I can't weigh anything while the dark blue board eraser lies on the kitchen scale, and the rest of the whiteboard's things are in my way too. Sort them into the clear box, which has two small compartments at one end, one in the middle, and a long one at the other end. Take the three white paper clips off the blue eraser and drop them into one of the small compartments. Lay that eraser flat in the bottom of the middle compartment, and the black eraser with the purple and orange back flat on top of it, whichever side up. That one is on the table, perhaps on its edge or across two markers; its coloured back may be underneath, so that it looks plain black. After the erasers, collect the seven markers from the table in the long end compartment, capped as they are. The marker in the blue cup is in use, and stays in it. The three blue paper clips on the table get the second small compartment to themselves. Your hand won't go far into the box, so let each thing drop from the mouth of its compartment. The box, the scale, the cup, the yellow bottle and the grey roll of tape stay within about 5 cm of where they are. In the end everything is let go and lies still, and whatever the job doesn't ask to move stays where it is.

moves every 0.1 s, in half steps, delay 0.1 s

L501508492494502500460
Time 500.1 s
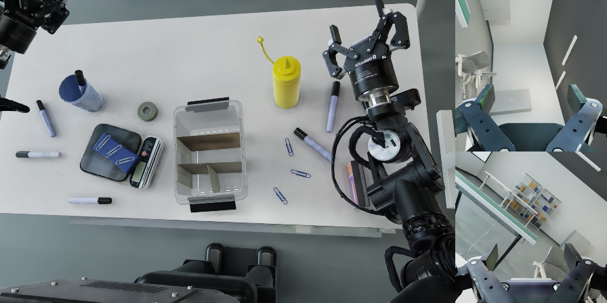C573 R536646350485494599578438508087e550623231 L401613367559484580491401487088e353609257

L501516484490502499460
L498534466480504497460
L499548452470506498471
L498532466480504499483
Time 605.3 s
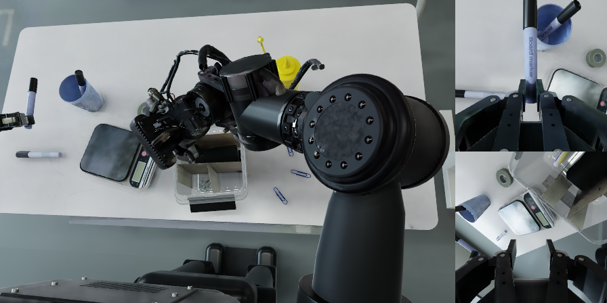C573 R438657293440580506552544427043e518568263 L356667312516591539598482501015e332578235

R477476482511484507500 L561482476502520498490
R475472482511482509500 L566486473502522498490
R485484489506490506500e490482497 L539490485502512498490
R492490495504494502500e486484497 L539490485500512498490
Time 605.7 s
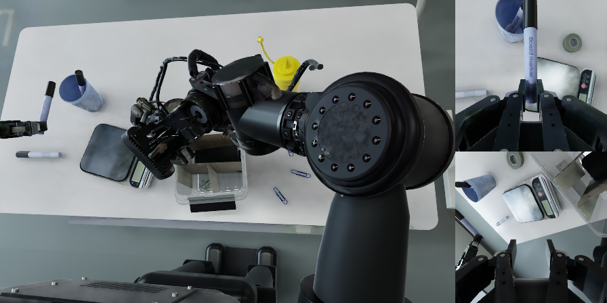C573 R433653290435576505556552435043e518566262 L367665306523590537597480488015e331576234

R494494494504494500500 L555486478500518498490
R489492493504492504500 L570486473500522498490
R492496495502494502500 L543490485500514500490
R496498496 L543490485500514498490
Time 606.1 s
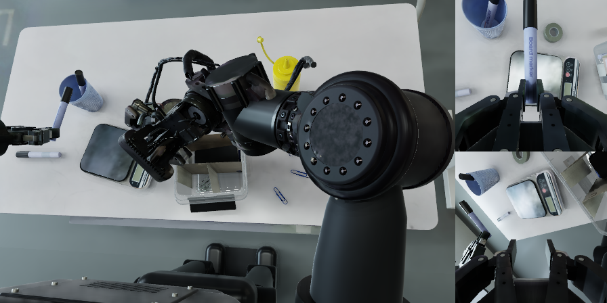C573 R432651289435576504558554439043e517564262 L377664302528590533595479477015e332576234

L557488478498518498490
L570488471498522498490
Re488490497 L545490485500514498490
Re488488497 L545490483498514498490
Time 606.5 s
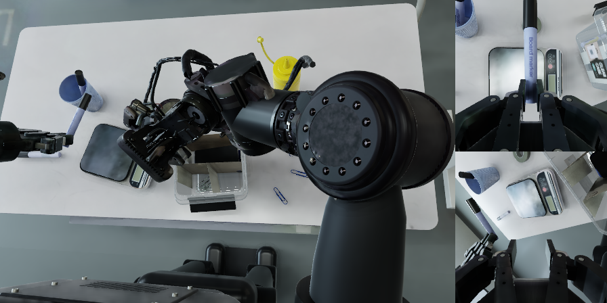C573 R432651289435576504558553439043e516564261 L387662297532590528592478467015e333576236

L559488478498518498490
L574486473498524498490
L547492483498516500490
L547492483498514498490
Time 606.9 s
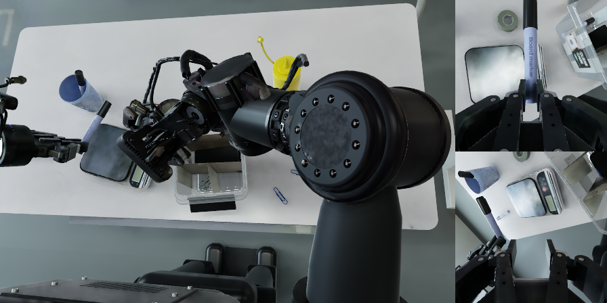C573 R432651289435576504559553439043e515563261 L397661292536591522587476456015e334576240

L557490476496518498490
L570486471496524498490
L547490485498516498490
L541492485498512498490
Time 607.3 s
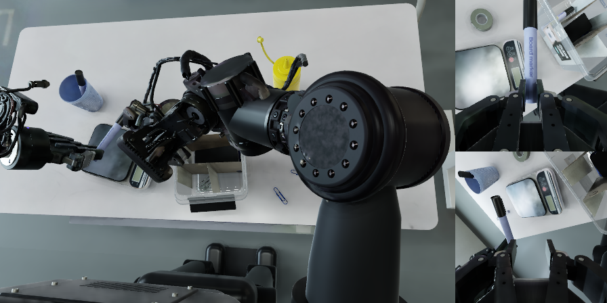C573 R432651289435576504559553439043e515563261 L407659287539591515581474447015e337576245

L539492483498512498490e520490525
L541490483498514498490e520488525
L535492488498512498490
L529494490498510498490
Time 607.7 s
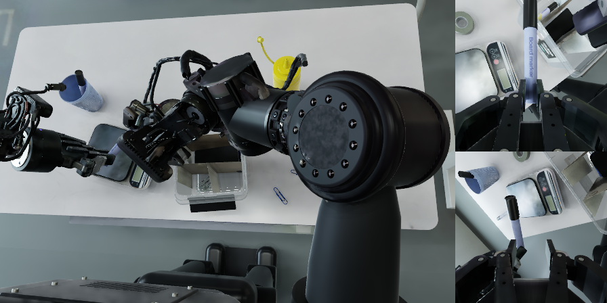C573 R432651289435576504559553439043e515563261 L414658284541591510576472441015e340576249

L522496493498506500490
L518494495500504500490
L516494497500506500490
L516496495
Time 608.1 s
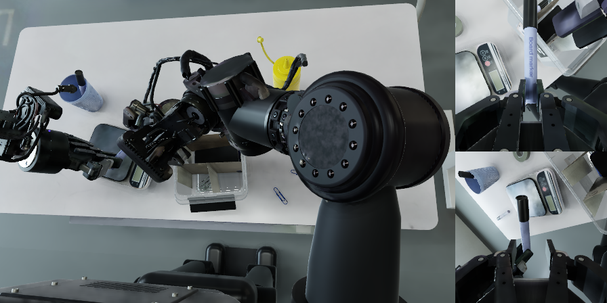C573 R432651289435576504559553439043e515563261 L418658282541591507574472439015e342575251

L518496495500504498490
L516494495500506498490e511486509
L512494497e511484507
L504496504
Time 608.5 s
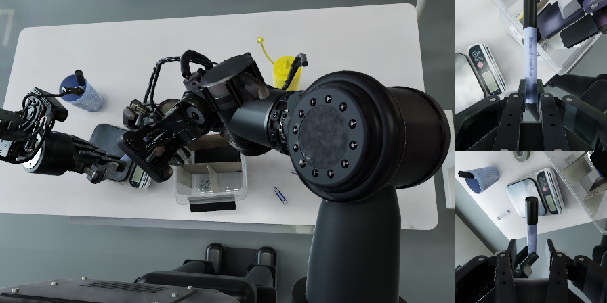C573 R432651289435576504559553439043e515563261 L420658281542591505571470437015e343575252

L502498504
hold
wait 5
R496506500
R494510500
